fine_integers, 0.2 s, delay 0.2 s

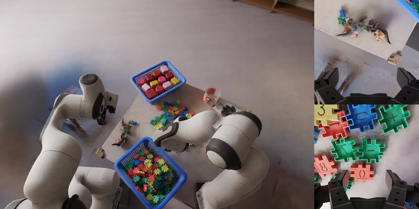R 281 -28 32, -6 26 -96, -98 -17 2, 55. L 333 306 309, 2 2 -100, -100 4 -2, 85. Camera -119 24 1217, 51 1 -86, 4 -100 1
28077,-2764,3203,-22708,19089,3248,5537,33331,30592,30907,-21597,22476,-2,8490

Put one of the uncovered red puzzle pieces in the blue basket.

28798,-2607,2705,-22624,19079,3014,5556,33326,30592,30902,-21598,22477,-1,8493
